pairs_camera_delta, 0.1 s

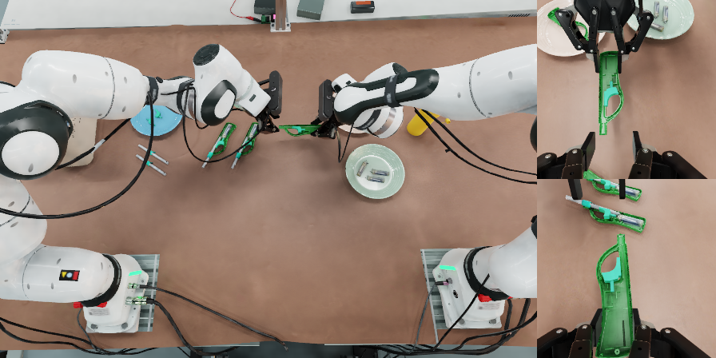R 155 -169 1077, -50 25 83, 7 -94 32, 37. L 22 -177 1018, 47 30 83, -4 95 -32, 46. Camera 1050, -2 -32 -95

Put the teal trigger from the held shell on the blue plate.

R: position x=+0 y=+0 z=+0 grip=-37 | L: position x=+27 y=-7 z=+1 rotation rx=-0.3 ry=+0.4 rz=-1.8 grip=+1
